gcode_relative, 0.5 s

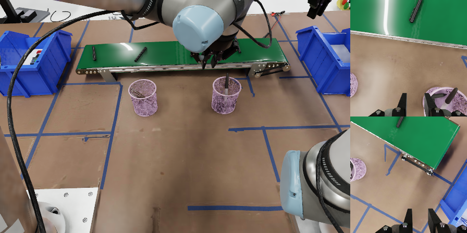R 480 -355 294, 4 2 -100, 51 -86 0, 23. L 431 -70 172, 34 9 -94, 16 -99 -4, 25. Camera -123 23 614, 63 1 -78, -1 -100 -3

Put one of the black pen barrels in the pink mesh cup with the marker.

T1 G91 G1 X0.0 Y0.0 Z0.0 A0.0 B0.0 C0.0 S22.4
T2 G91 G1 X-0.4 Y-0.4 Z0.0 A-0.2 B0.1 C0.1 S24.6
